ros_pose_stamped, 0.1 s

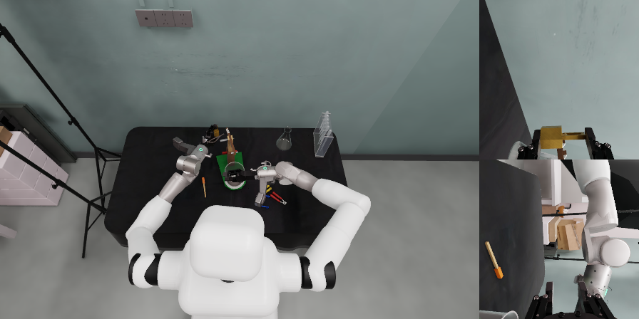R 425 35 190, -1 99 -17, 0 17 99, 33. L 663 100 199, 91 -34 -25, 27 3 96, 56. Camera -128 -15 1243, 52 0 -85, 2 -100 2
right_pose: {position: {x: 0.4248, y: 0.0348, z: 0.1900}, orientation: {x: 0.001, y: -0.765, z: -0.644, w: 0.004}}
right_gripper: {position: 0.0333}
left_pose: {position: {x: 0.6628, y: 0.1000, z: 0.1995}, orientation: {x: 0.621, y: 0.489, z: 0.318, w: 0.524}}
left_gripper: {position: 0.0556}

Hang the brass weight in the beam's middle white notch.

right_pose: {position: {x: 0.4248, y: 0.0348, z: 0.1900}, orientation: {x: 0.001, y: -0.766, z: -0.643, w: 0.004}}
right_gripper: {position: 0.0334}
left_pose: {position: {x: 0.6798, y: 0.0871, z: 0.1909}, orientation: {x: 0.636, y: 0.477, z: 0.296, w: 0.530}}
left_gripper: {position: 0.0152}
